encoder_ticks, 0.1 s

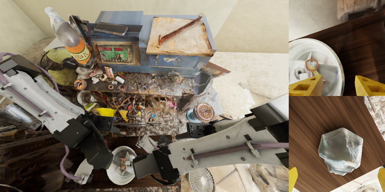R joints 115 101 54 -42 3 54, -113 -47 26, 4 3 -100, 87 -49 2, 93. L joints -129 58 19 -28 27 58, -181 202 60, -57 0 -82, 18 98 -12, 37. Camera -81 -2 586, 43 7 -90, 8 -100 -4
3353,3203,2666,1565,2084,2663,93,585,2705,2266,1729,2358,2706,37

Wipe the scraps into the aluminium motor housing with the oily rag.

3353,3193,2671,1564,2085,2667,94,586,2704,2270,1727,2359,2704,38
